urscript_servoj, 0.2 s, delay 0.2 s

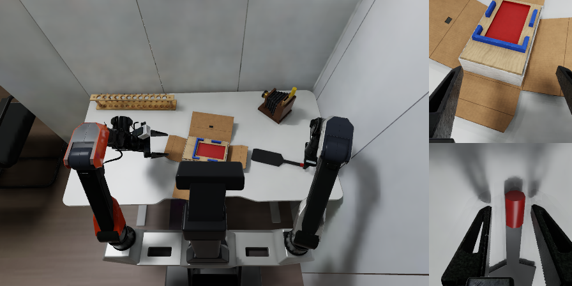R joints -19 127 -74 40 3 88, 314 -414 22, -13 1 -99, -96 25 13, 33. L joints 2 115 -53 5 -70 70, 336 183 138, 16 -93 -35, -99 -17 0, 84. Camera -114 -35 986, 48 2 -88, 2 -100 -1
servoj([-0.3328, 2.2238, -1.3002, 0.6987, 0.0505, 1.5387]) # right
rq_move(167) # right
servoj([0.0290, 2.0059, -0.9193, 0.0913, -1.2177, 1.2300]) # left
rq_move(29) # left

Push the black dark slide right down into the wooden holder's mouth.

servoj([-0.3283, 2.2375, -1.2730, 0.6628, 0.0508, 1.5409]) # right
rq_move(168) # right
servoj([0.0267, 1.9994, -0.9196, 0.0920, -1.2169, 1.2257]) # left
rq_move(27) # left
